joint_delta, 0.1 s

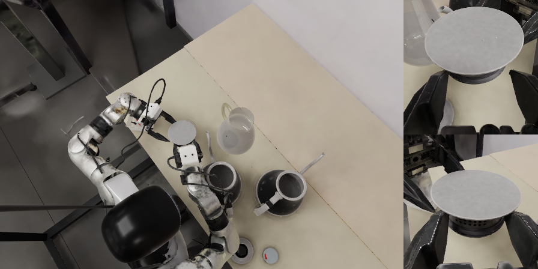R joints -58 -7 43 -23 59 54 -23, 223 173 165, 35 88 -31, 93 -37 -1, 51. L joints 22 72 32 0 -55 7 -78, 211 234 154, 41 -83 -38, -89 -46 4, 56. Camera 102 -88 996, 21 29 -94, 81 -59 0

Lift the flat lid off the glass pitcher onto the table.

R578482581451441461489499 L543440501458540445502499
